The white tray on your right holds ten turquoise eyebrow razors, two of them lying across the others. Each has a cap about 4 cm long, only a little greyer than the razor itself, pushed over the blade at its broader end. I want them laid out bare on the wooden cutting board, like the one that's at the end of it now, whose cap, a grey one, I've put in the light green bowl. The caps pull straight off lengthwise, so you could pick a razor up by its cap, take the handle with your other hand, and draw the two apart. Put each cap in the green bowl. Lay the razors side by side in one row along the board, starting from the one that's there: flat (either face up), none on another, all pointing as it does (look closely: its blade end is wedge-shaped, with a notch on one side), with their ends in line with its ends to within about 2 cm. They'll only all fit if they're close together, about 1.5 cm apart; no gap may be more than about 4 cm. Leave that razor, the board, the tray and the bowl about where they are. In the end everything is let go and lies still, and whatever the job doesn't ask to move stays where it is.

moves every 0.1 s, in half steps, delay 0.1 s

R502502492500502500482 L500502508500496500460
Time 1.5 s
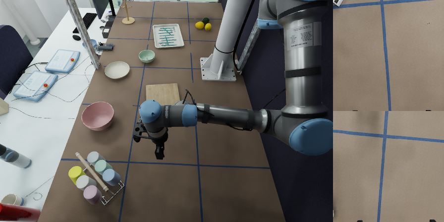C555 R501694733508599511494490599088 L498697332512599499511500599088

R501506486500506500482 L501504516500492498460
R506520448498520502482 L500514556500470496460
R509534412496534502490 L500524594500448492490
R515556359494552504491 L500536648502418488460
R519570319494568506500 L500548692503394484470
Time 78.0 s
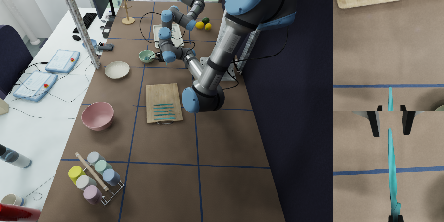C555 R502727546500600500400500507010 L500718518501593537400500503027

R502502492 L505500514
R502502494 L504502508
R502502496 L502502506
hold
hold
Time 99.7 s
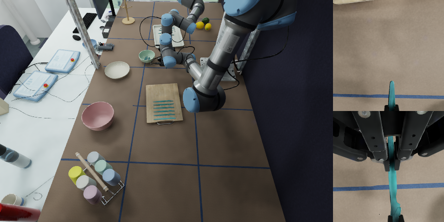C555 R502729538500600500400500507011 L501728518501593537400500502009

R500500512500500500489 L500500490
R501500520500500500489 L499500482
R501498530 L499500470
R499496538 L497500462
R495490536 L496500456500506500491
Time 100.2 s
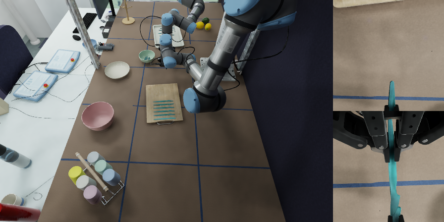C555 R503729541500600500400500506011 L501728516501593537400500502009

R491486534 L496500454500510500491
R461488534 L491500428500534500491
R431492535 L484498403500554500491
R378494543 L477498361500586500491
R332498553500498500490 L471500325500610500491
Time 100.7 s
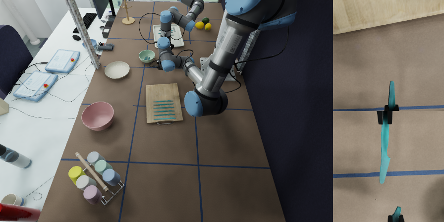C555 R499727546500600500400500506011 L500728507505593536401500514009

R298508556 L466502295500630500491
R276522563 L463502283502638498491
R324520549 L471502327502610498491
R346548544500498500490 L469520315502616498491
R367572537 L466540307502622498491
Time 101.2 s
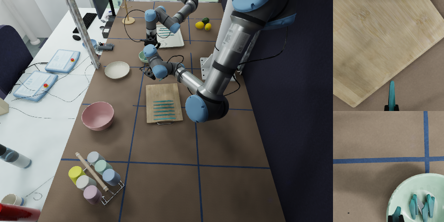C555 R472730554500600500400500505011 L495729481524593526426500567009

R405564526 L474538343502598498491
R433556519 L474536345502598498491
R456542512 L474530345502598496491
R474526505 L479520371500582498491
R484514501 L484512397500564498491
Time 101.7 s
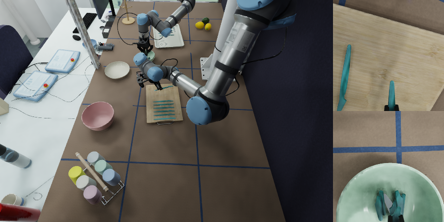C555 R458739558500600500400500505011 L491733457535593511470500595009

R490506498 L489506432500542498491
R494500498 L494504458500524498491
R496498498 L497502478500512498491
R498498498 L498502488
L498500492
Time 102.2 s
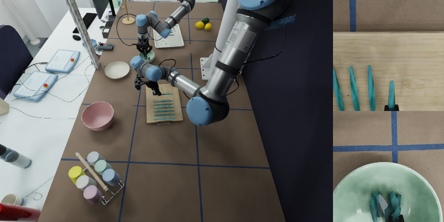C555 R457740559500600500400500505011 L490734447537593503492500600009

L498500496
hold
hold
hold
hold
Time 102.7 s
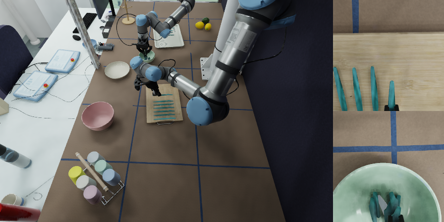C555 R457740558500600500400500505011 L489734446537593503493500600009

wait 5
R500502502500498500514 L500502500
R500502502500498500511 L502504500
R500500502500498500511 L502512500
R500496500500500500511 L502520498
R500470500500500500509 L504530498
